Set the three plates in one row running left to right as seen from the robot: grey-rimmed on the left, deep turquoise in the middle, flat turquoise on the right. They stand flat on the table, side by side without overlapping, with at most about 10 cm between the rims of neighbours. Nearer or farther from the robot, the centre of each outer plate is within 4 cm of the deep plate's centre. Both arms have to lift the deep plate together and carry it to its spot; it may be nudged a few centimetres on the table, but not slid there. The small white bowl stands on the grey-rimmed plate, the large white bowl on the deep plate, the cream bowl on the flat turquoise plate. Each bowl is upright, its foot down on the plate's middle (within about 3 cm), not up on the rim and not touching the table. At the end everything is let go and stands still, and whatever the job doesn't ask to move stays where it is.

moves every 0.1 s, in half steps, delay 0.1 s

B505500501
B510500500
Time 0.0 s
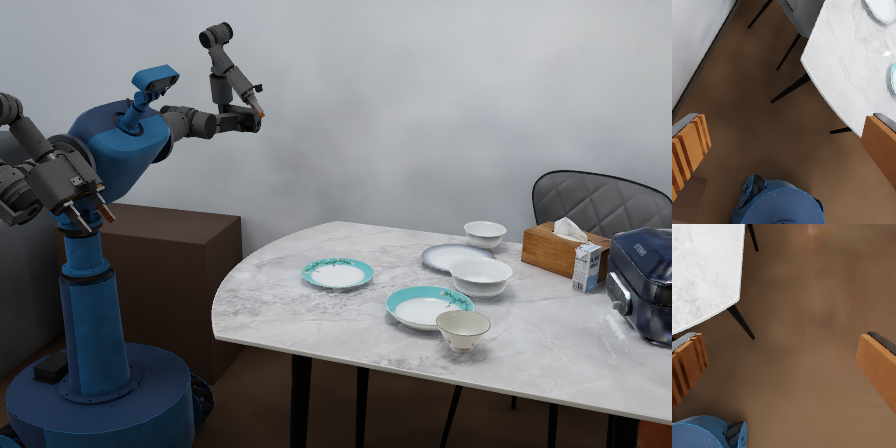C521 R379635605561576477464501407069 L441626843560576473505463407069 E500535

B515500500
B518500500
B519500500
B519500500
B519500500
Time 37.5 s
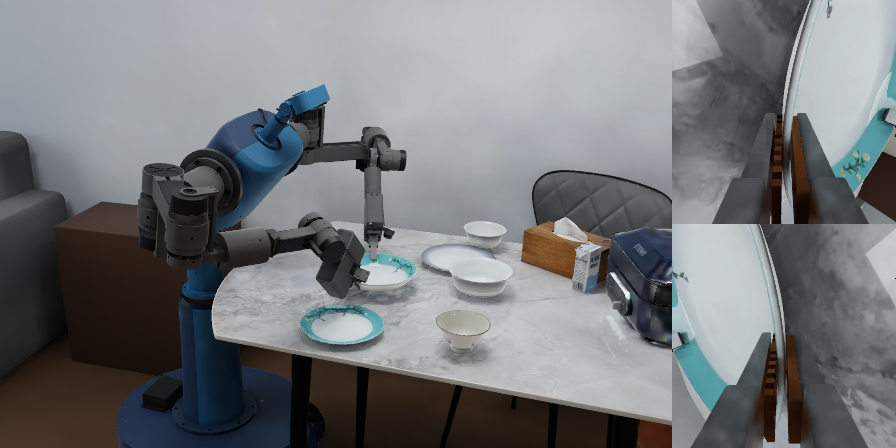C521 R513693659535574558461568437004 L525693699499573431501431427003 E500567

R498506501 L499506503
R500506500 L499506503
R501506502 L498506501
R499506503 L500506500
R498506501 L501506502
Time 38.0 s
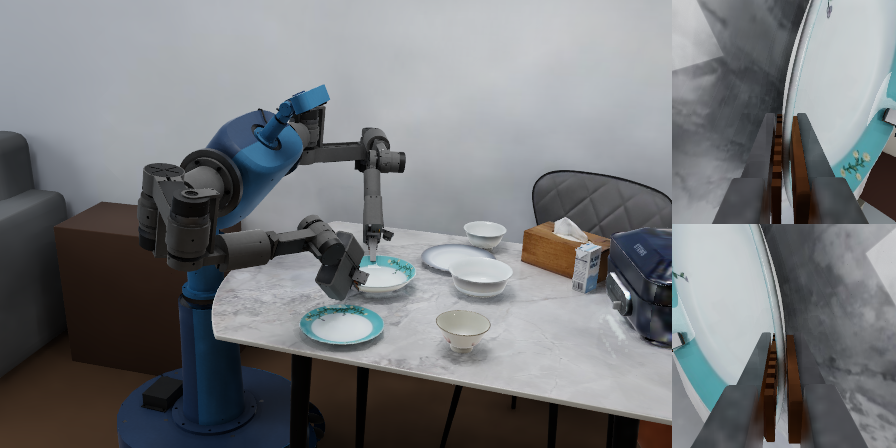C521 R513695659535574558461568437004 L524695700499573431501431427003 E500567

R500504500 L499504503
R500504500 L498504501
R499504503 L500504500
R499504503 L499504503
R498506501 L499504503
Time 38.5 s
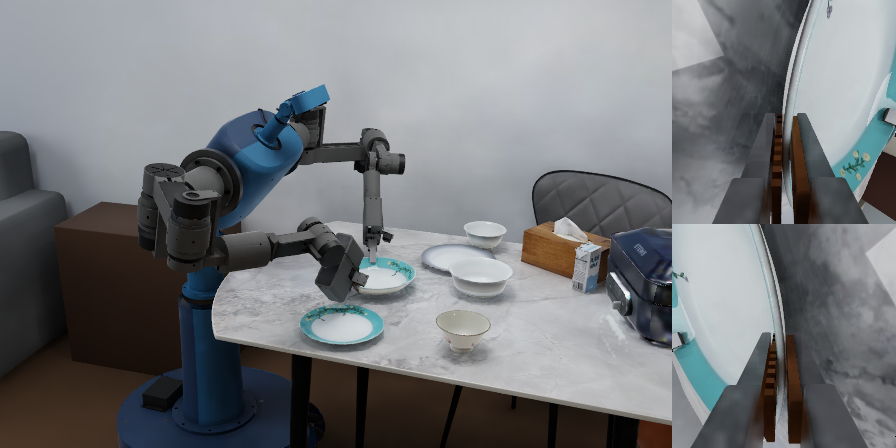C521 R512696660535574558461568437004 L524696700499573431501431427003 E500567

R500506500 L500504500
R500504500 L500504500
R499504503 L498504501
R498504501 L499506503
hold
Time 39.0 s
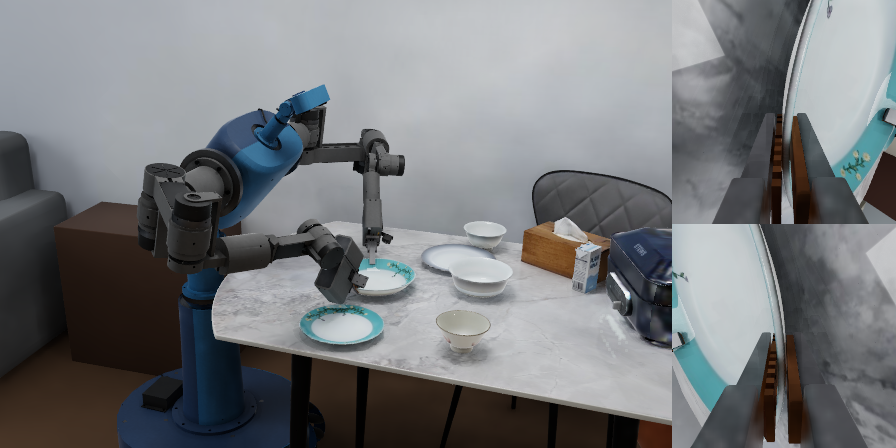C521 R512698660535574558461568437004 L524698700499573431501431427003 E500567

hold
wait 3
R500500500500500500528 L500500500502502499528
R500500500500500500528 L500500500502502499528
R500500500502500499512 L500500500500500500512
hold
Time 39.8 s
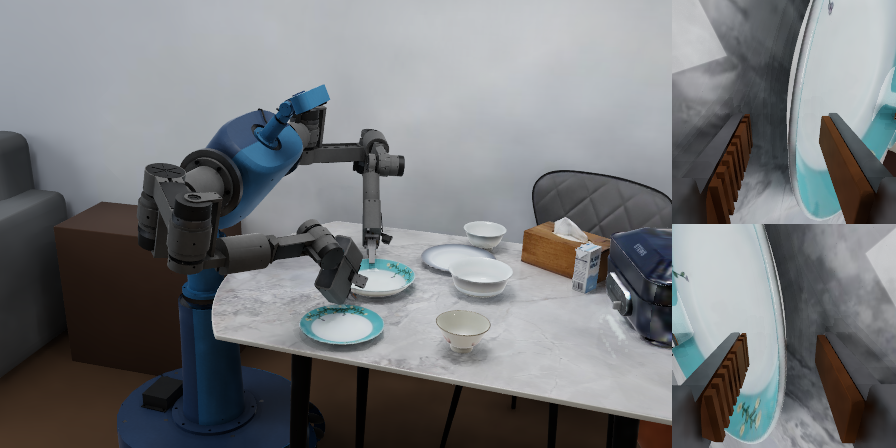C521 R512698660535573558463568437031 L524698701499573432499432427030 E500567

hold
hold
R493484488 L501482515
R487468475 L500466530
R485442471 L503442531
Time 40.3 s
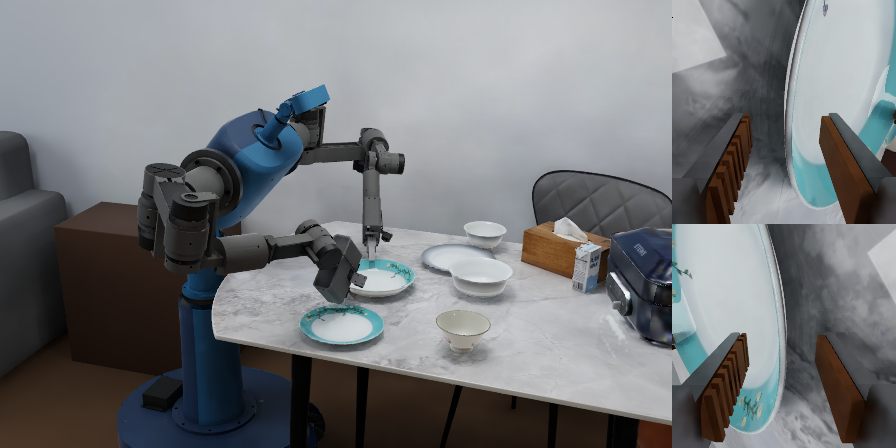C521 R511695658535573559462568437031 L524694704499573432499432427030 E500567

R487420475 L503422526
R495428487 L501430515
R500446496 L501446504
R500472500 L500472500
R500492500 L500492500
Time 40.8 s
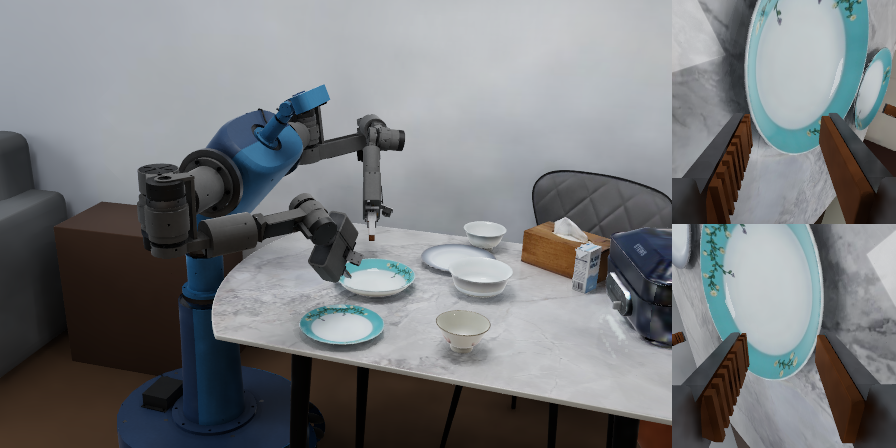C521 R509680655535573559463568437031 L524680707499573432498432427030 E500567

hold
hold
R513502489499506503500
R546508457494518507500
R583514418489534510500
R608516383488550513500
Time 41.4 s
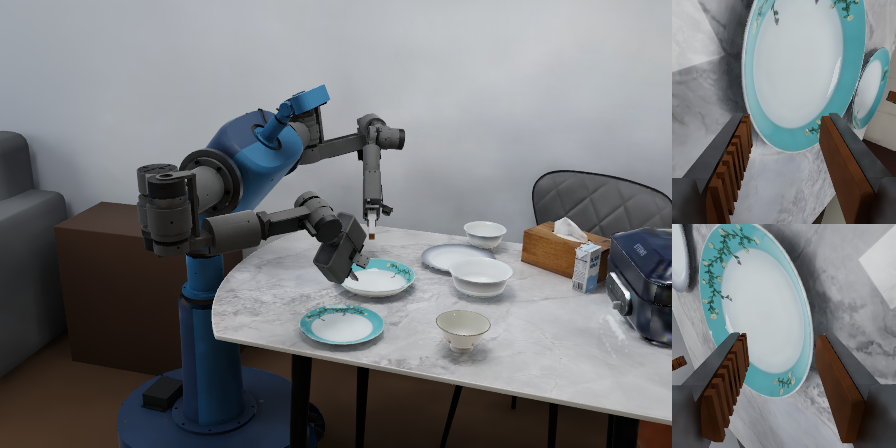C521 R519682645539577550450564441031 L524680707499573432499432427030 E500567

R618512358488560513500
R612506347488566513500
R597498347490566512500
R575492363491558510500
R552492393494546507500
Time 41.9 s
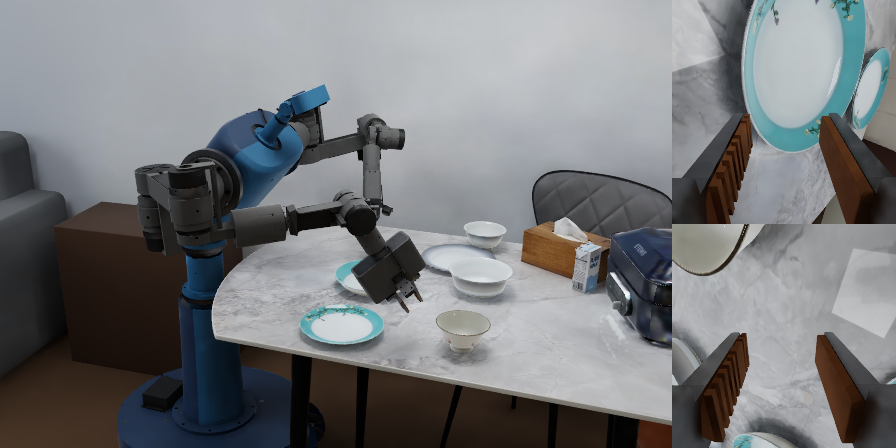C521 R545683606549586516417551477031 L524680707499573432499432427030 E500567

R529494436496528501500
R510496475498510501500
R500498496
hold
hold
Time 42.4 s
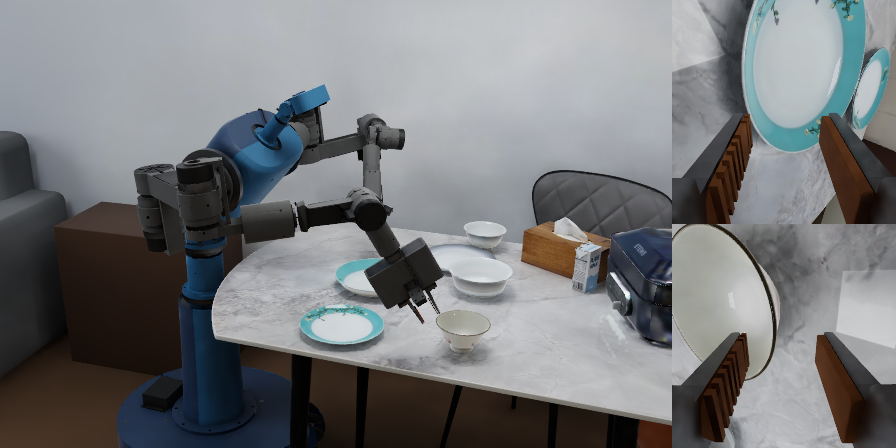C521 R549683597549587508414550487031 L524680707499573432499432427030 E500567

hold
L508500499500498500500
L527502492503494501500
L550504486504490500500
L569504479506488500500
L586506472509484501500
L595506469511480502500
